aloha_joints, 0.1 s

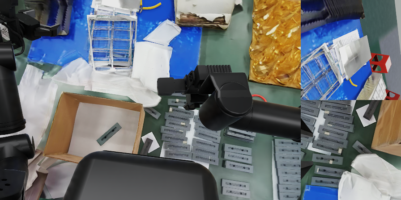R joints -63 -44 84 -133 13 77 82, 336 -110 200, -5 9 -99, 98 18 -3, 41. L joints -16 29 13 -97 -5 54 -53, 565 422 231, 74 -32 -59, -39 -92 0, 107. Camera 166 -3 876, 22 3 -98, 13 -99 0
[-0.284, 0.512, 0.229, -1.685, -0.092, 0.939, -0.931, 1.00, -1.104, -0.762, 1.473, -2.320, 0.234, 1.349, 1.432, 0.38]

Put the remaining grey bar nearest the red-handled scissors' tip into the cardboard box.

[-0.284, 0.512, 0.229, -1.685, -0.092, 0.939, -0.931, 1.00, -1.017, -0.838, 1.431, -2.226, 0.226, 1.301, 1.361, 0.39]
